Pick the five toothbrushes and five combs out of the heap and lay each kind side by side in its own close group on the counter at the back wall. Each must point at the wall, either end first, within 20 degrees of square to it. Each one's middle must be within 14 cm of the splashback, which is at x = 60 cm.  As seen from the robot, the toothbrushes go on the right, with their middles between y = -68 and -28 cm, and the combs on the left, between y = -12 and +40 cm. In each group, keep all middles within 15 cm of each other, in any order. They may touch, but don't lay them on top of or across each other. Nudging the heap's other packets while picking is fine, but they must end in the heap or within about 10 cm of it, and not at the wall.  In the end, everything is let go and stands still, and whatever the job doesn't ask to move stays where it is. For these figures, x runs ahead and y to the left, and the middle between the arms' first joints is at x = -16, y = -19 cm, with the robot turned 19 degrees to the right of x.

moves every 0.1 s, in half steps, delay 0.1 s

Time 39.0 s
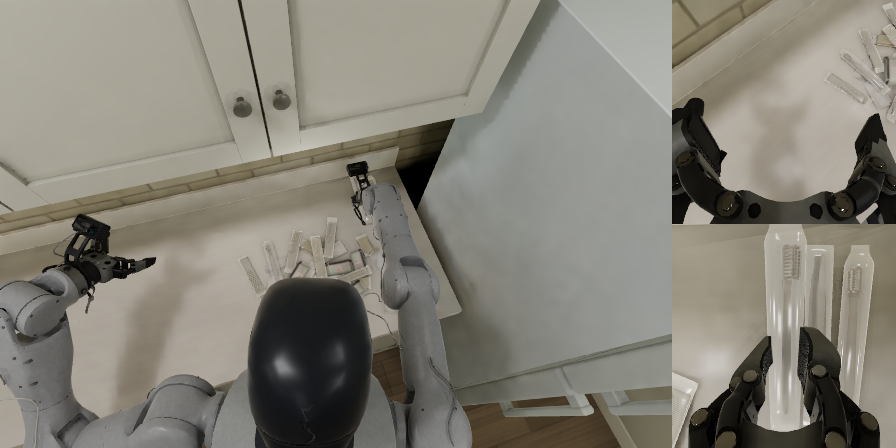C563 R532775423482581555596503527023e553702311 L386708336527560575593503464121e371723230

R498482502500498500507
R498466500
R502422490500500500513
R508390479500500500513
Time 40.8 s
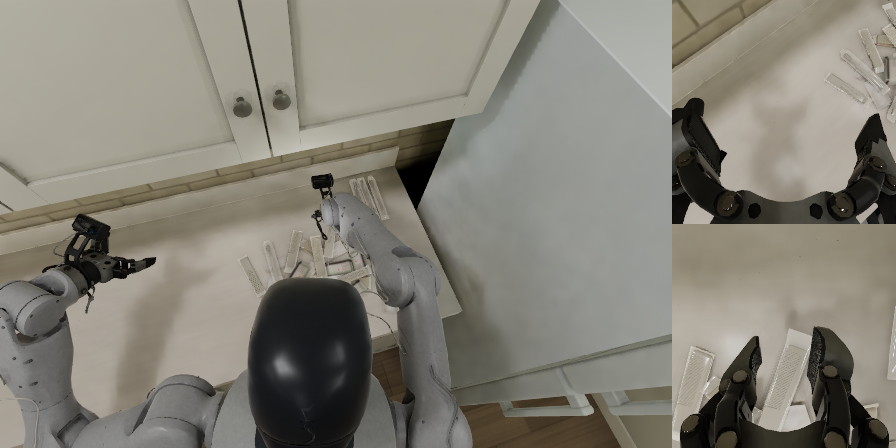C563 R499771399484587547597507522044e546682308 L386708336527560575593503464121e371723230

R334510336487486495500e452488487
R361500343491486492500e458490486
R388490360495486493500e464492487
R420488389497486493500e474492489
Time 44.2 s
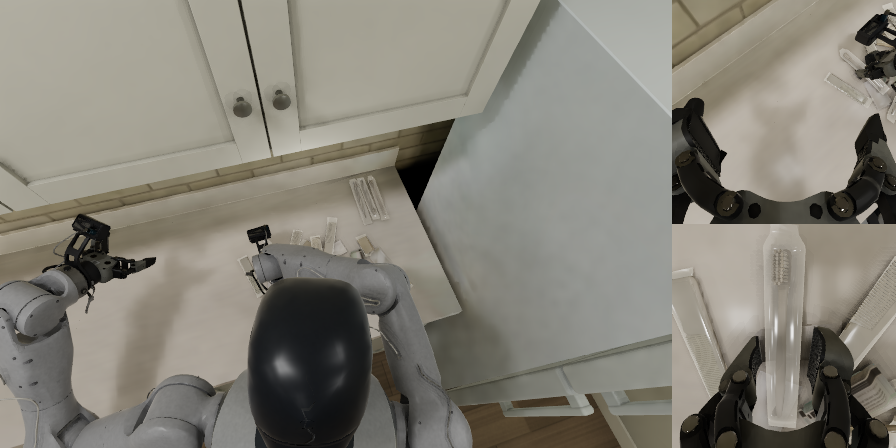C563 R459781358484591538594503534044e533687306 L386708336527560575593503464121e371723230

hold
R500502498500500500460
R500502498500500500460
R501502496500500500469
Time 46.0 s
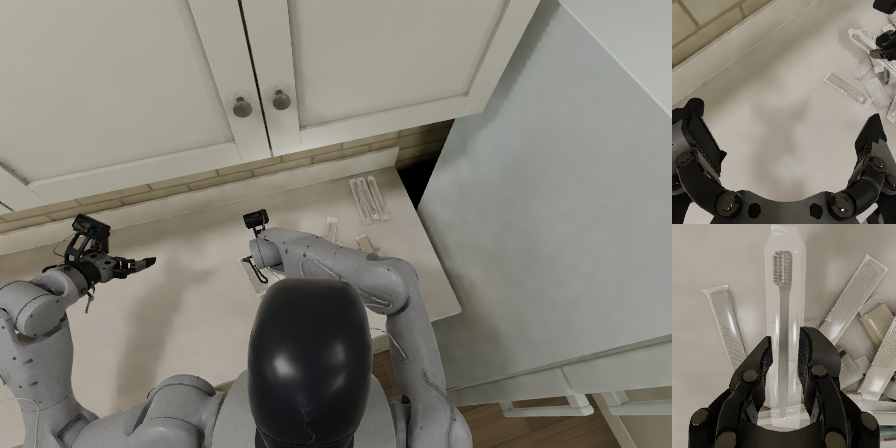C563 R459761367478589539593507536023e539679305 L386708336527560575593503464121e371723230

R581490669511510518490e546554525
R624502679514510513490e552562524
R667522671511510504490e555566521
R699538649509512498490e554568517
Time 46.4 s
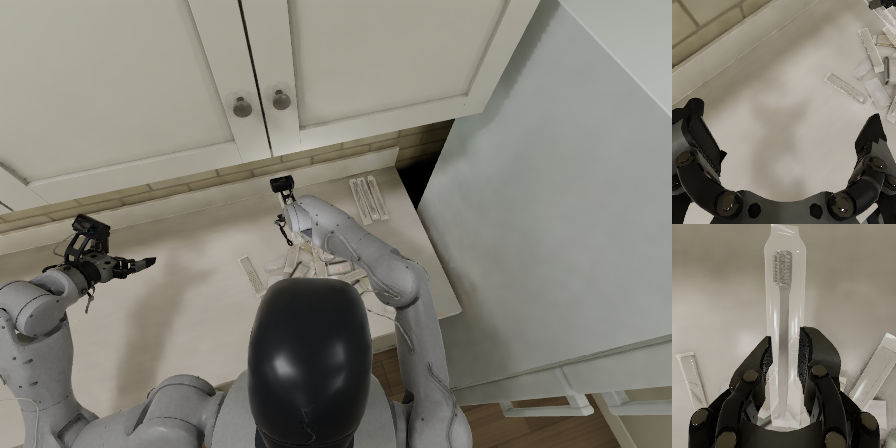C563 R481760400471583548593512534023e547689309 L386708336527560575593503464121e371723230

R713550619508514491490e551564510
R702554582505512487490e546556507
R665550550500508488490e534546503
R605534524500506492490e518530499
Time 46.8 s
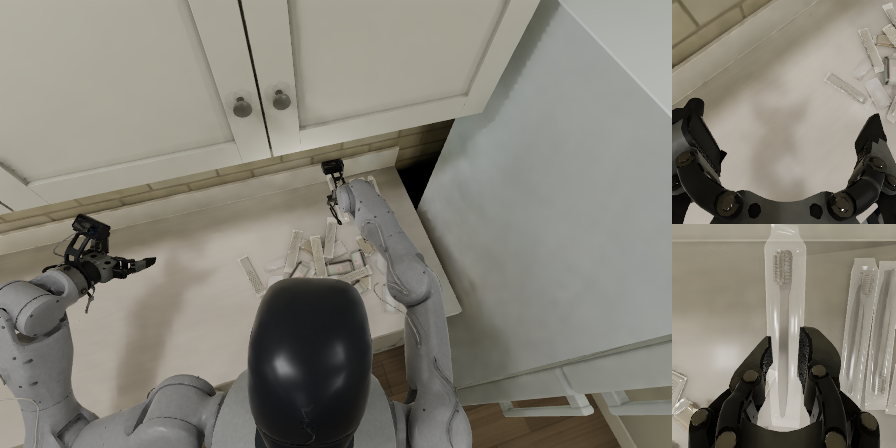C563 R515767418480582553596505529023e555698311 L386708336527560575593503464121e371723230

R547516509e508512500
R510506500
hold
hold
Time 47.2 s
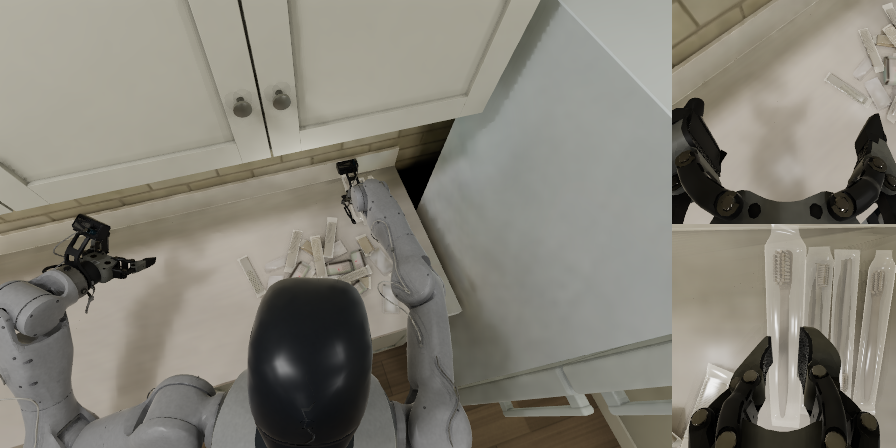C563 R524770419483583553596502527023e557701311 L386708336527560575593503464121e371723230

hold
R502518502500498500490
R502536502
R502536500
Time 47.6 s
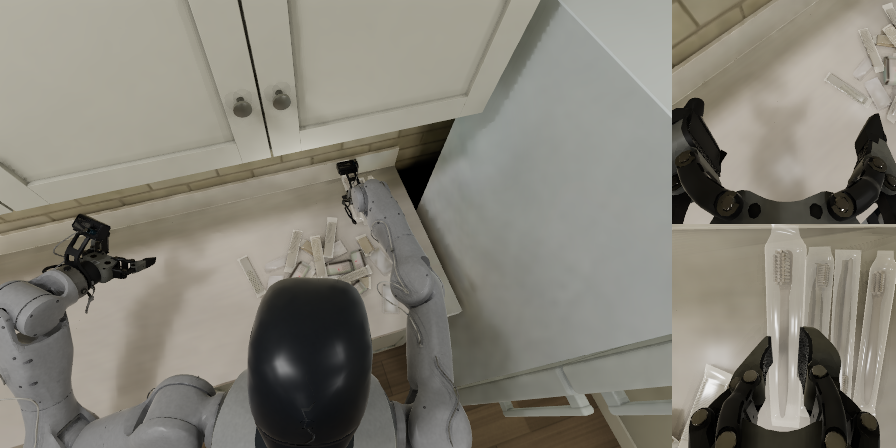C563 R525773420483583553596502528023e557703311 L386708336527560575593503464121e371723230

R498524498
R498508502500500502514
R498502502500500502509
R498484500498500500507
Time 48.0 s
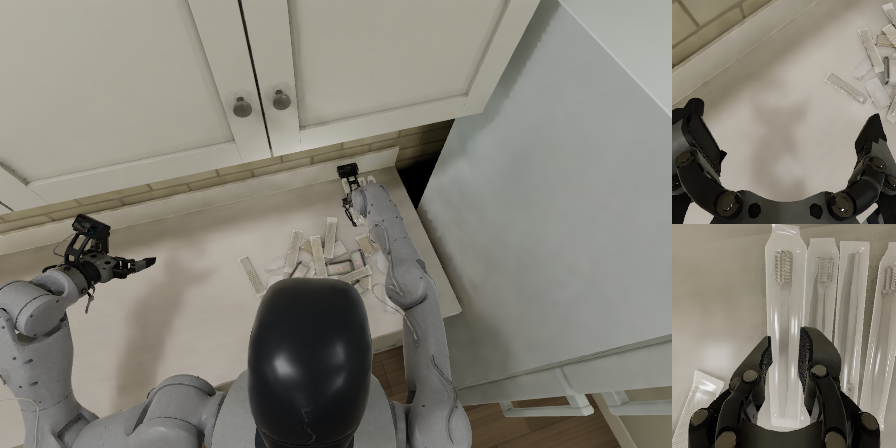C563 R525776420482583553596503528027e555705311 L386708336527560575593503464121e371723230

R496466497
R500422490502500500513
R506392479502500500513
R508418489502498502509
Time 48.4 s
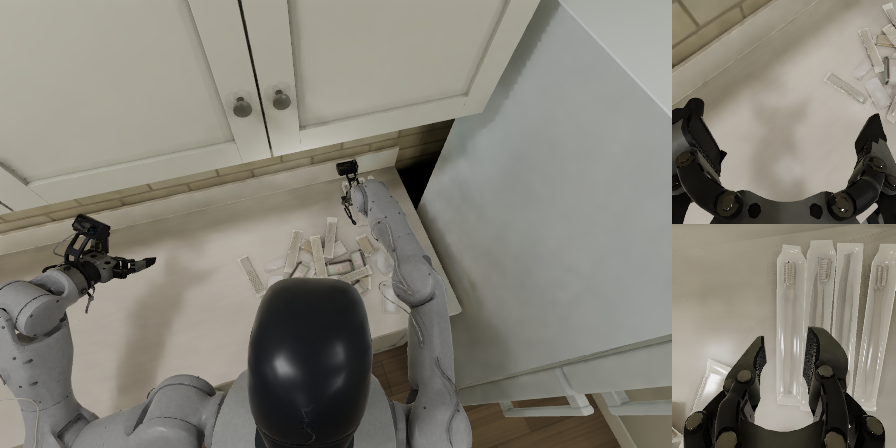C563 R525768418483584552596502527039e559699311 L386708336527560575593503464121e371723230

R504464499
hold
hold
hold
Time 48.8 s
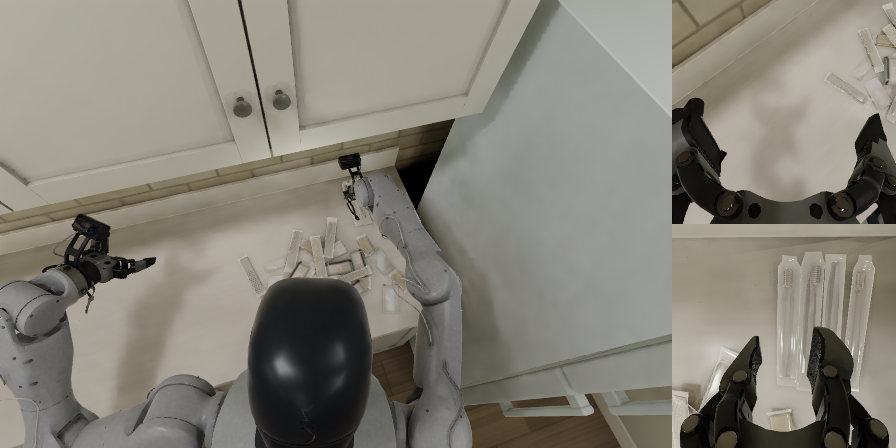C563 R525760417482583552596503528044e564692310 L386708336527560575593503464121e371723230

hold
R492500498500496498500e500498500
R469498492505482495500e498494500
R432494483510462492500e496490499
R401494467512444488500e494484499
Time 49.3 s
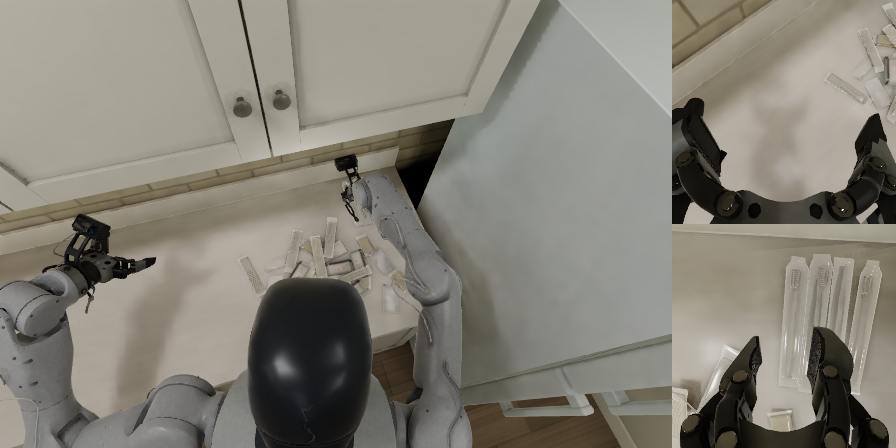C563 R521760416479583552593500537044e564692310 L386708336527560575593503464121e371723230

R376494444514430489500e492480498
R358500413513418486500e493476497
R356510382509408485500e491476496
R360518349505402487500e489474496
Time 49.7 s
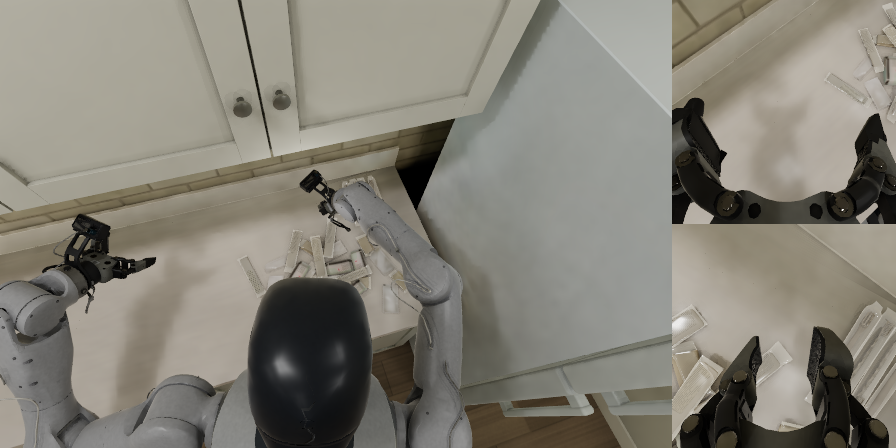C563 R496760402461581544561487578044e563688310 L386708336527560575593503464121e371723230

R384526323499402485500e489472496
R414532304493404482500e489472494
R447534302491410482500e491474494
R480532309487418481500e491476494
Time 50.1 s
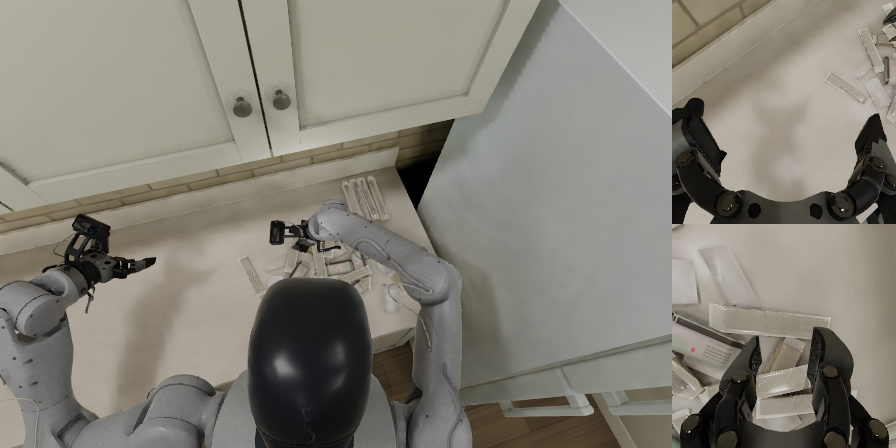C563 R474766365450586510494486599044e561683309 L386708336527560575593503464121e371723230

R507528328485428481500e493478495
R521520361487442483500e493482495
R526514399489458486500e494486497
R520508441494474491500e496492497
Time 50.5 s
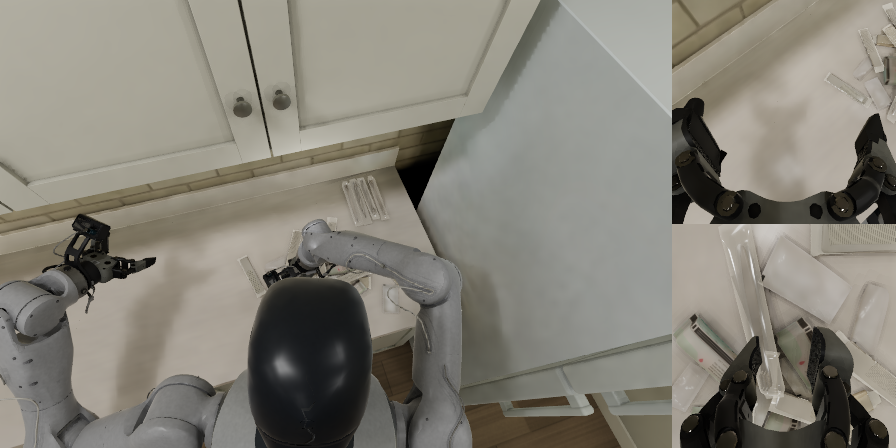C563 R475772332464591480448499586044e559680308 L386708336527560575593503464121e371723230

R507502477498490498500e498496500
R501498494
hold
hold
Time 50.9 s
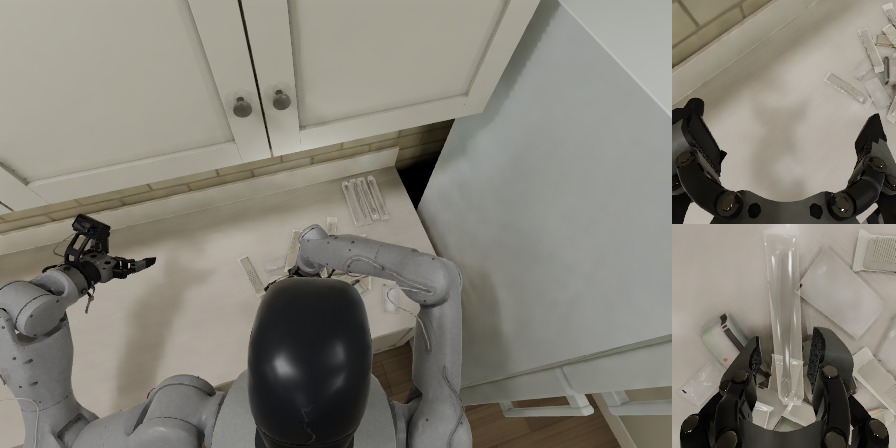C563 R476772327468592475442502581044e559679308 L386708336527560575593503464121e371723230

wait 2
R496504499
R493510497
R491512492
R491514492
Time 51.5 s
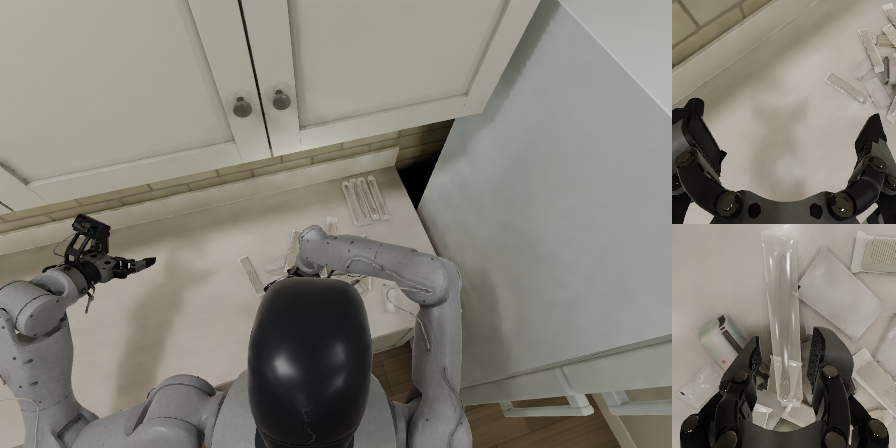C563 R475773326468592476442501582044e559679308 L386708336527560575593503464121e371723230

R491514492e480494498
R493512493e478492498
R498512498
R498514500
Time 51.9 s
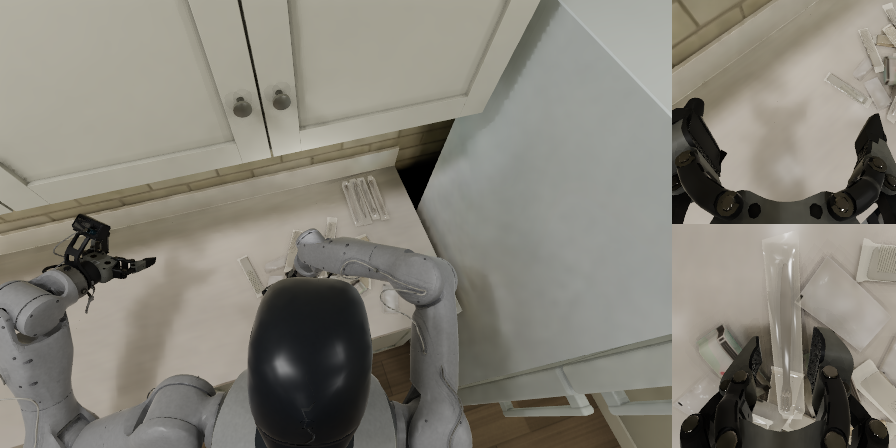C563 R474775325468592475442502581044e556678308 L386708336527560575593503464121e371723230

R498516500
R498518500
R498518500
R500514500e484496499
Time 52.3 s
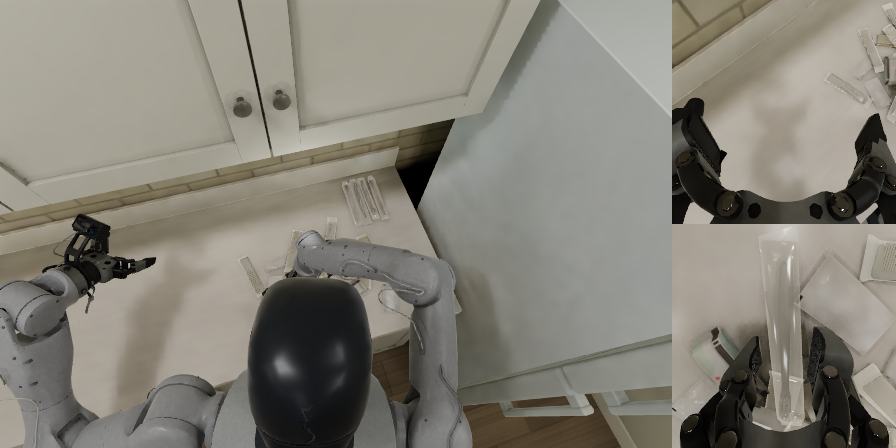C563 R474778325468592476442501581044e555680308 L386708336527560575593503464121e371723230

R500512498e482492497
R502510502
R500510502
R500512502
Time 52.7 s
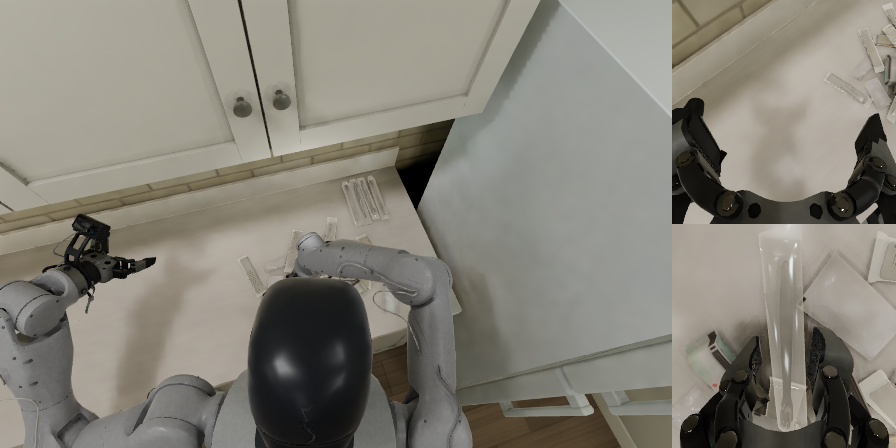C563 R474780325468592475442502581044e553679308 L386708336527560575593503464121e371723230

R500514500
R500500500
R500500500
hold
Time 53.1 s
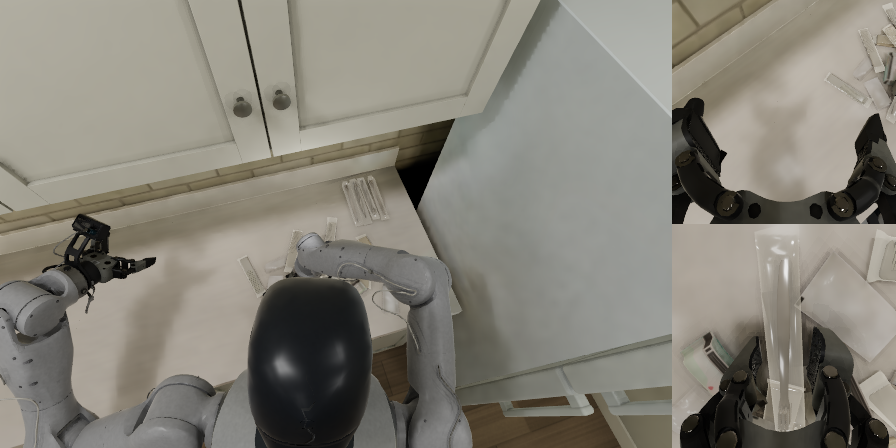C563 R474781325468591476442501582044e553680308 L386708336527560575593503464121e371723230

hold
R502502500500500500460
R502500500500500500460
R500500500500500500469
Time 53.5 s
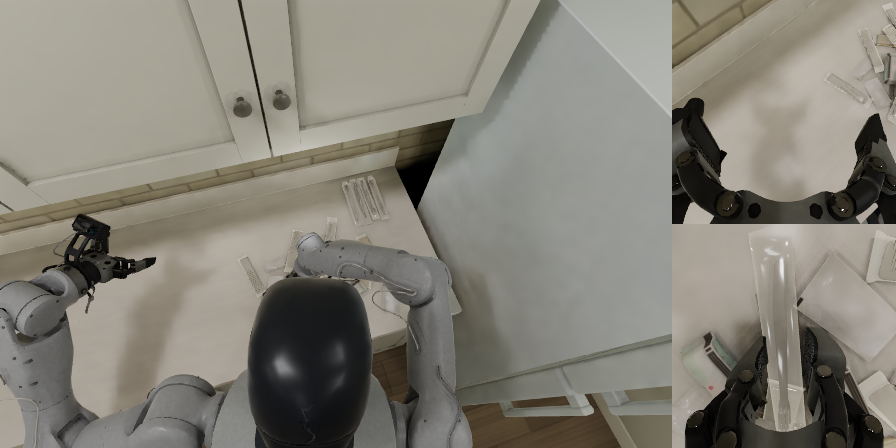C563 R474781325468591476442501582028e553680308 L386708336527560575593503464121e371723230

R500500500500500500477
R500466500500500500477
R500430500500500500477
R497408504
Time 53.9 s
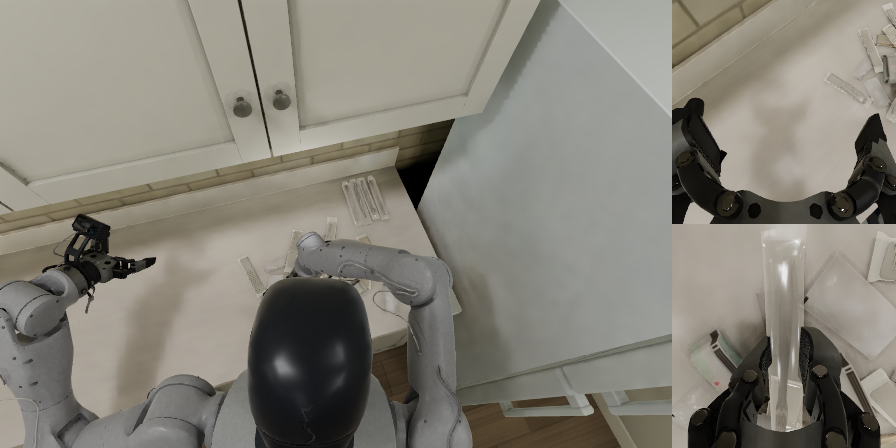C563 R474777325468591475442502582024e553677307 L386708336527560575593503464121e371723230

R497406506e499430471
R497442504e494454478
R499478504
hold
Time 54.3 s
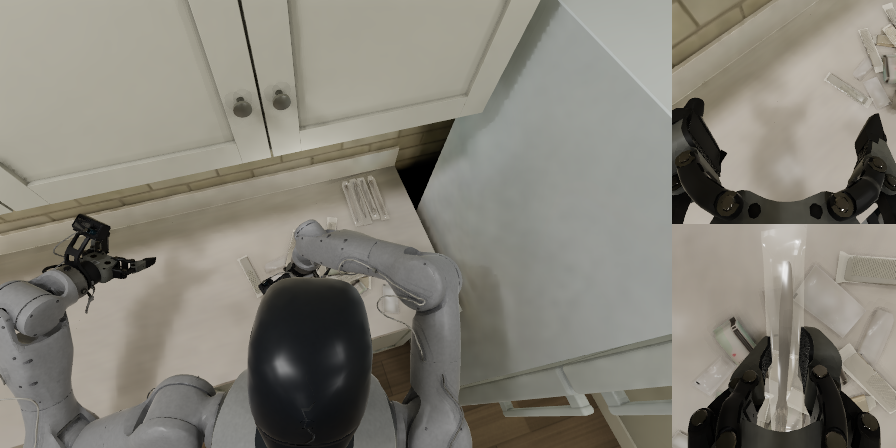C563 R474764326468592476442501582024e554668303 L386708336527560575593503464121e371723230

hold
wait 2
R494500511502504502490e500502502
R481500543505516507490e499510506
R468498590508534514490e498522510
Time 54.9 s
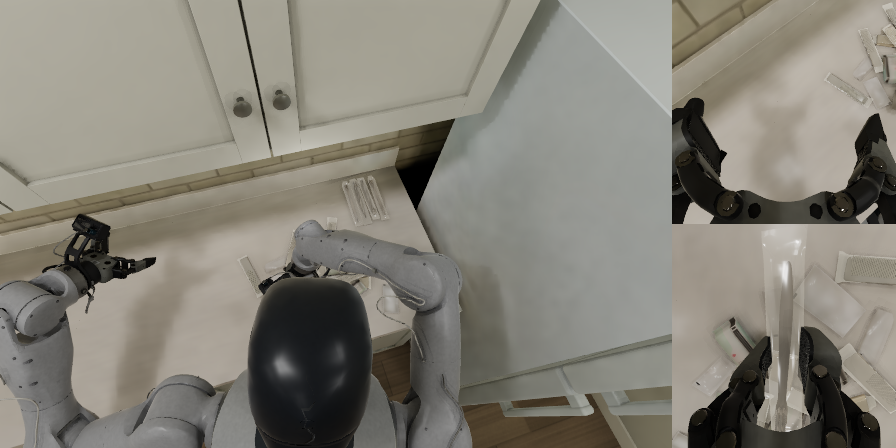C563 R473763327466591477444500583024e554668303 L386708336527560575593503464121e371723230

R466500634511552516490e497534516
R477500671515568517490e495544517
R499502697513580519490e494550519
R531504710511590518490e492558519
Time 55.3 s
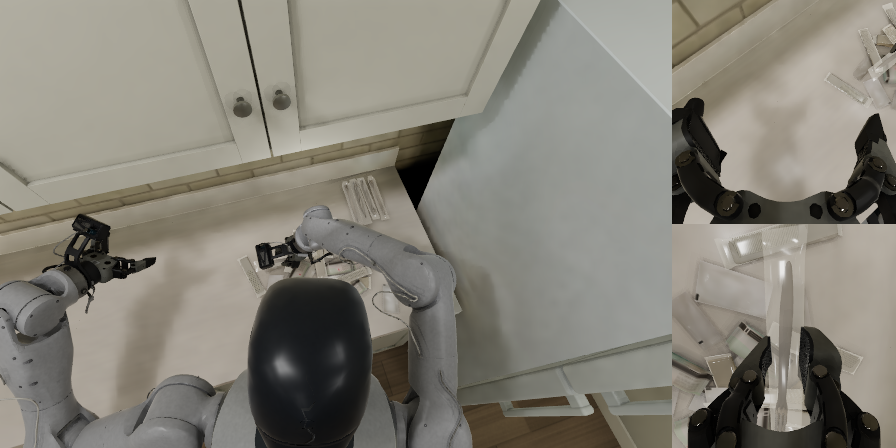C563 R467762357450587503483487598024e553674306 L386708336527560575593503464121e371723230

R567510711508596514490e493562517
R597514692502598513490e493566515
R621522666495598513490e491566513
R633530632491594513490e492564509
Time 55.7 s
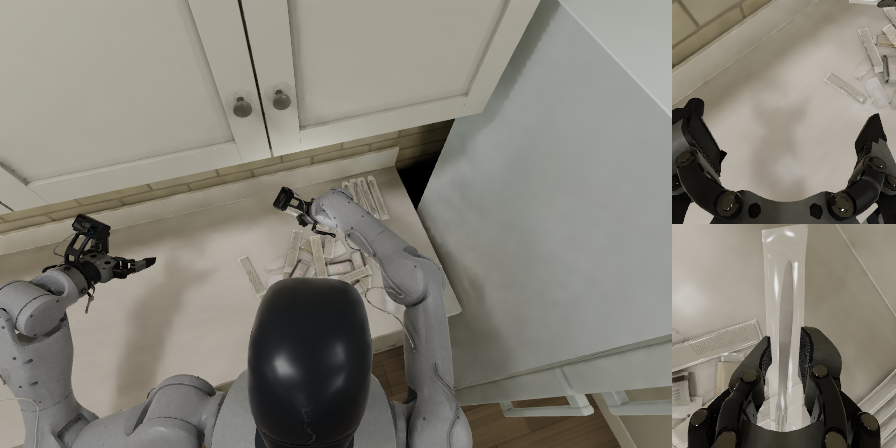C563 R482762398456581540551486585024e551686309 L386708336527560575593503464121e371723230

R632534597488586512490e493560507
R618534564486574511490e493552503
R598530539488560512490e496542501
R572526520490544510490e498530500
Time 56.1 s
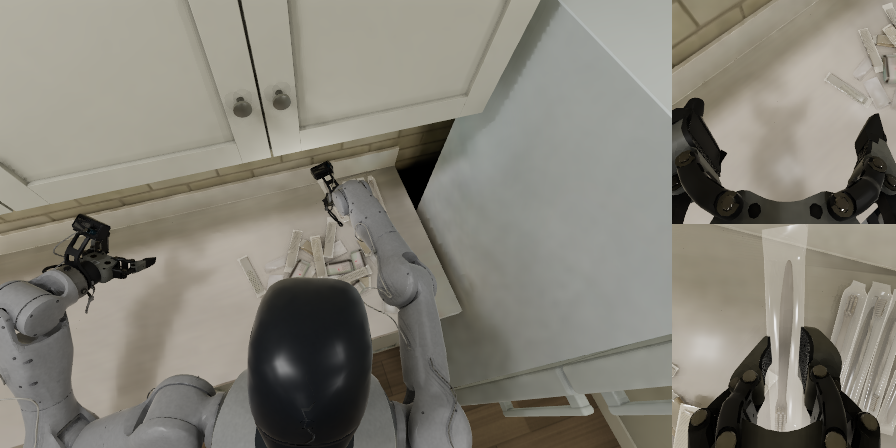C563 R508768417477582553590498543024e550697310 L386708336527560575593503464121e371723230

R543518508493526505490e500520500
R520510502498510502490e500510500
R502504498
hold
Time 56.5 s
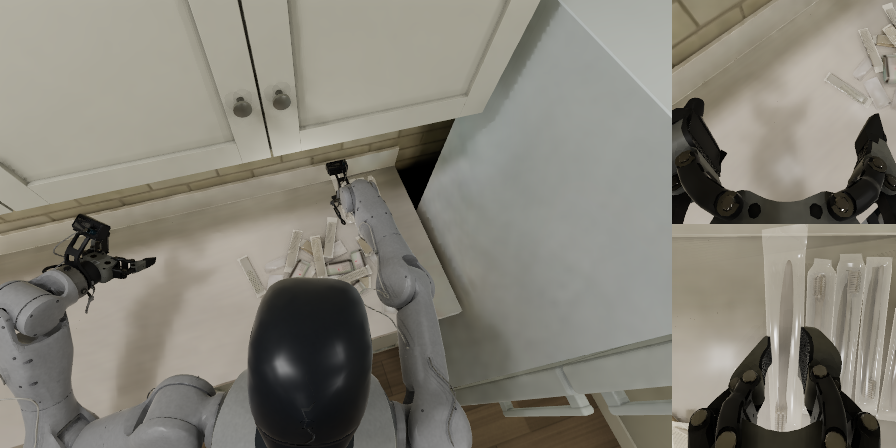C563 R516771419482583553596503528024e550700311 L386708336527560575593503464121e371723230

R504498503
hold
R504518503498502498490
R504536503
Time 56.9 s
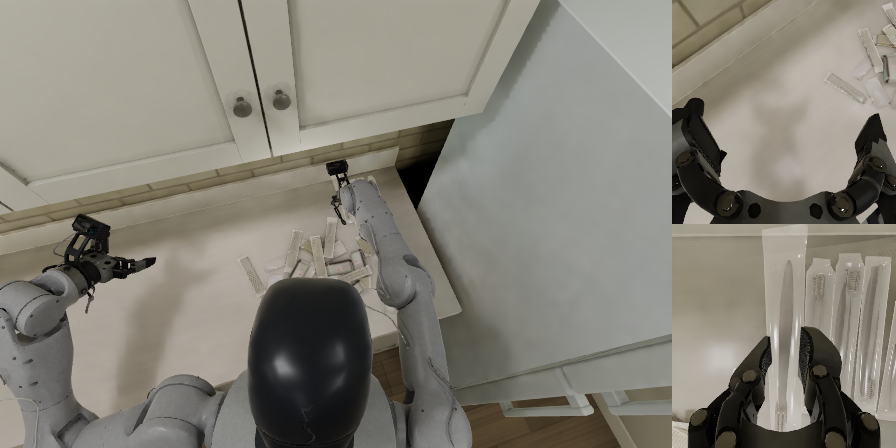C563 R516771419483583553596502527024e549701310 L386708336527560575593503464121e371723230

R500538498
R499528496
R500510498500500500514
R500504498500500500509
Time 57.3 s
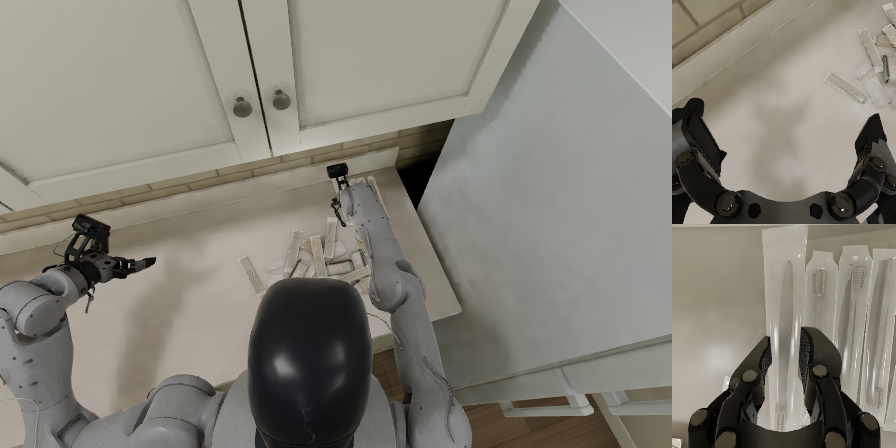C563 R516776419483583553596502527025e546706310 L386708336527560575593503464121e371723230

R500484498500500500507
R502460502
R503420493500500500512
R508394481500502500512
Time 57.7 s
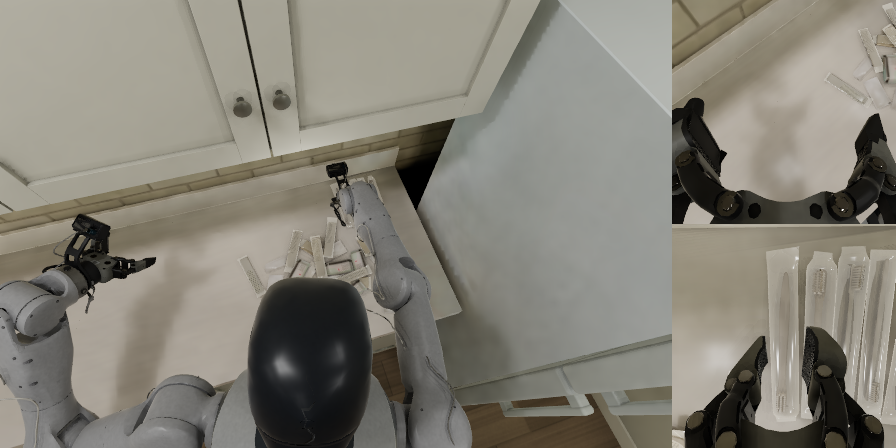C563 R516772418484584552596502527035e549701310 L386708336527560575593503464121e371723230

R508420489502500500508
R504464499
hold
R498502498
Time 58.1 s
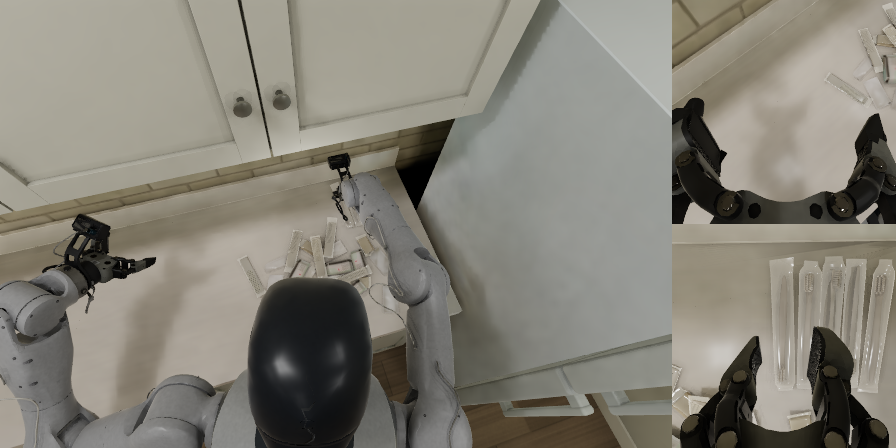C563 R517760416484583553596502527044e555688310 L386708336527560575593503464121e371723230

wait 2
R519496498e515490499
R573482490497496495500e546464493
R643464477492492490500e581436481
R690452455486494489500e606420466
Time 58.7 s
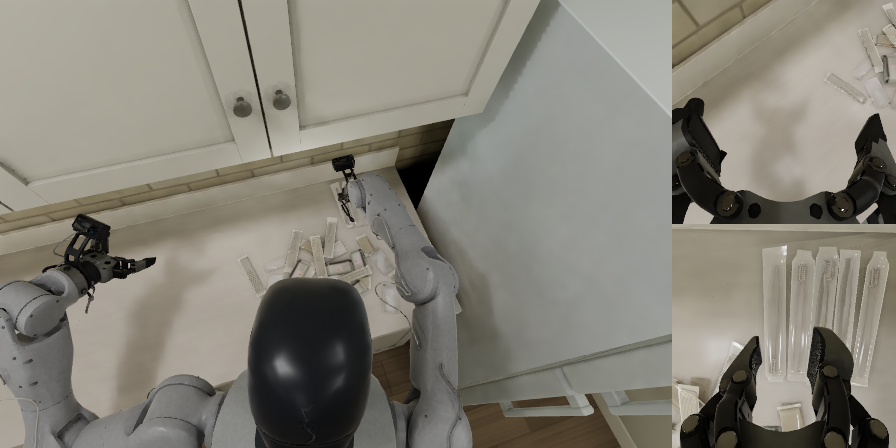C563 R529758413484586549595500532044e563682308 L386708336527560575593503464121e371723230

R694456434483498493500e613420453
R658470423484498499500e600434448
R601482440489498502500e567458460
R544492472e529480479
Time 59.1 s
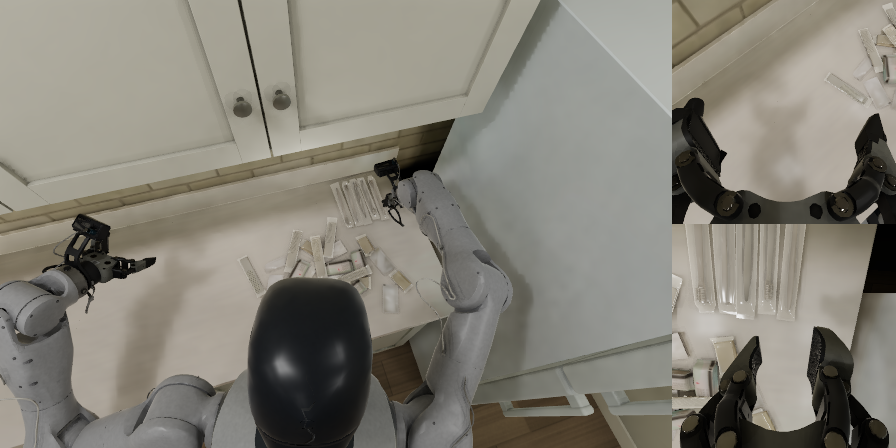C563 R557752401485591540594501534044e579671301 L386708336527560575593503464121e371723230

R509496494
hold
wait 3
L506498503e498498502
L523492508501504496500e495490505
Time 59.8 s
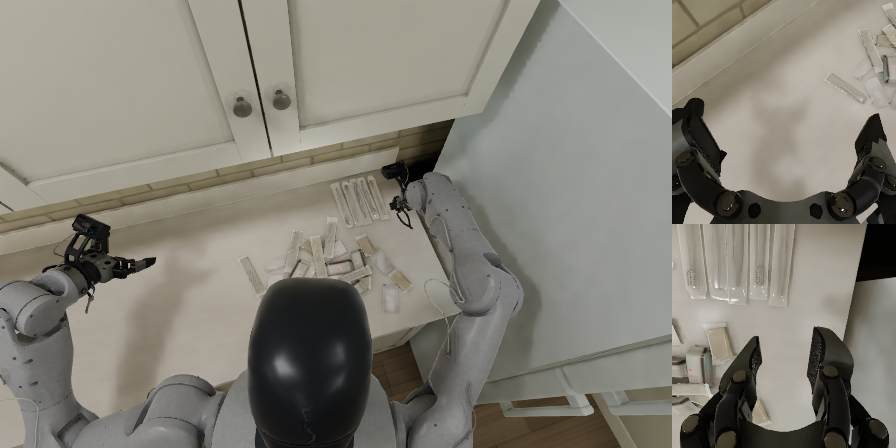C563 R561752399484591539594502535044e582669299 L386708336527560575593503464121e371722230

L550482518500510490500e488476512
L573476524497516483500e482462519
L592472528496518481500e479452526
L608472531492518476500e479444533
